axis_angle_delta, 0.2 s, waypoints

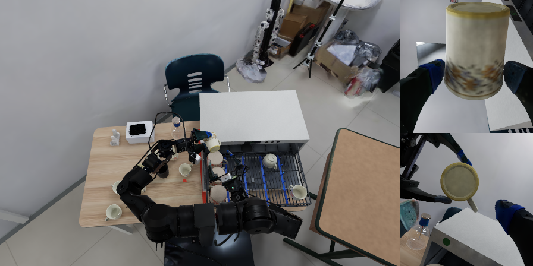R 272 -71 353, 85 38 38, 24 -90 37, 80. L 345 -40 369, 24 -96 -15, -13 12 -98, 64. Camera -129 16 1263, 50 -2 -87, -7 -100 -2

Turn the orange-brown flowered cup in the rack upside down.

right position: 1.4 0.6 1.0; rotation: 0.24 -0.40 -0.89 1.3; gripper: 7.9
left position: 0.0 0.0 0.0; gripper: 2.3
